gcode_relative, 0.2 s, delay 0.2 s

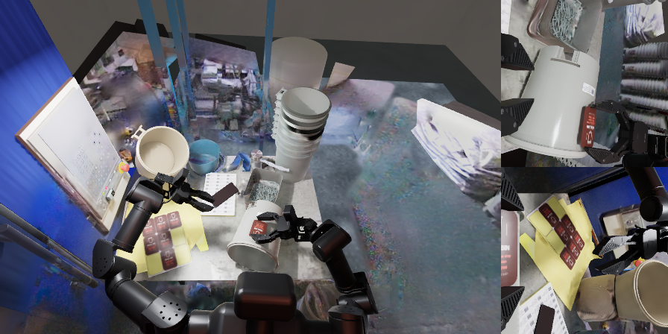R 414 28 253, 16 89 -43, 96 -25 -15, 91. L 498 223 280, 1 -81 -58, -99 -10 11, 36. Camera -82 36 1256, 64 2 -77, 6 -100 2

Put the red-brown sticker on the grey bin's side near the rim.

T1 G91 G1 X-0.4 Y0.0 Z-4.7 A0.0 B0.0 C0.0 S86.1
T2 G91 G1 X0.0 Y0.0 Z0.0 A0.0 B0.0 C0.0 S37.5
